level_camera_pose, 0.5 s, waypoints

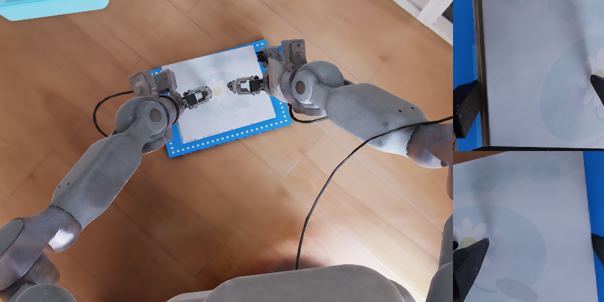R 45 1393 418, -45 85 26, 89 39 24, 94. L -78 1392 381, 28 87 40, 88 -40 26, 93. Camera 1438, 0 98 18, 100 0 0
R511848354455585526589539524094 L480848345528587540588460526093

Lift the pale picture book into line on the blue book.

R509849354454585526588540524092 L481850346528587540588460525091
